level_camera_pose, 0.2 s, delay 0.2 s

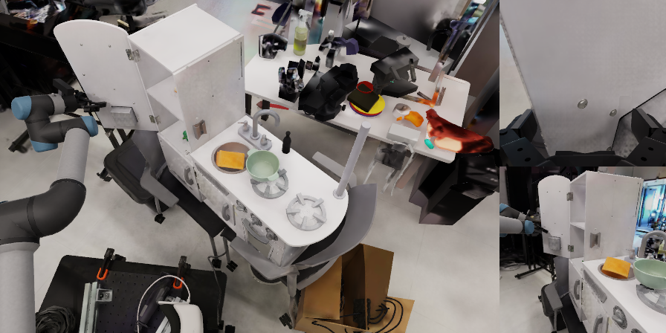R -622 956 1020, 54 50 68, 78 0 -62, 85. Camera 1304, -1 81 58, 100 1 0
R344739505554550568578500438085

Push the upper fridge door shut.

R347741504556550566577500436085
